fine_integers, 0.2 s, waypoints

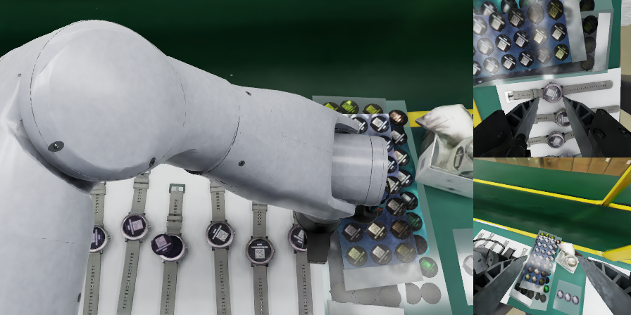R 356 -294 338, 56 16 -81, 27 -96 0, 82. L 295 -95 65, -1 -1 -100, -99 14 1, 40. Camera 108 23 847, 37 -2 -93, -5 -100 0
35552,-29364,33764,-28873,-3927,-9288,8210,29481,-9531,6540,20438,-23627,59,3959

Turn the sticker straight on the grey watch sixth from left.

35552,-29364,33764,-28873,-3927,-9288,8210,29847,-9270,6620,15637,-27254,87,3878
